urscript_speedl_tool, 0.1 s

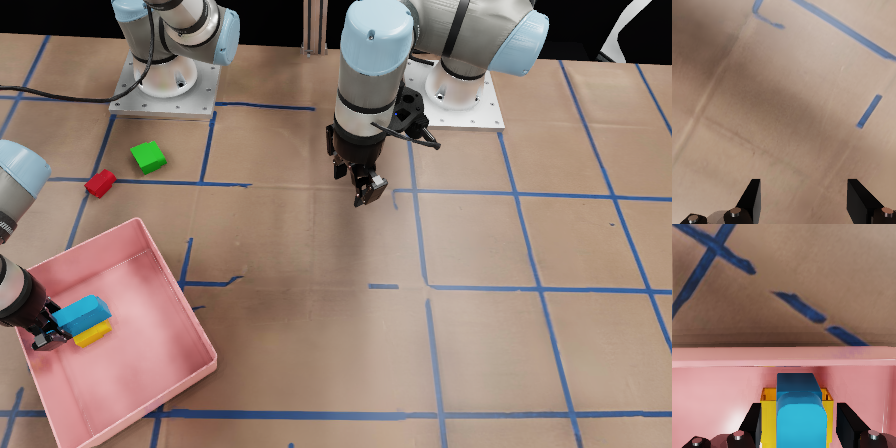R -421 754 215, 0 100 1, -57 -1 82, 53. L 67 609 419, 0 100 0, 52 0 -86, 60. Camera 825, 6 87 49, 100 -7 0

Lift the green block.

speedl(in_tool([-0.032, 0.034, -0.144, 0.00, -0.03, 0.00]), a=5) # right
rq_move(100) # right
speedl(in_tool([0.000, 0.000, 0.000, 0.00, 0.00, 0.00]), a=5) # left
rq_move(81) # left
